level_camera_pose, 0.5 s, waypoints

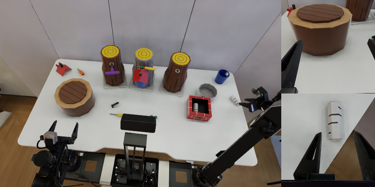R 604 816 492, -35 72 60, 87 2 49, 48. L -323 742 314, 8 1 100, 100 -1 -8, 96. Camera 865, 2 83 55, 100 -3 0
R651704373465572560587502549048 L419686328508501600600499492096

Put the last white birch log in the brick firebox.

R647712380462571559585502552049
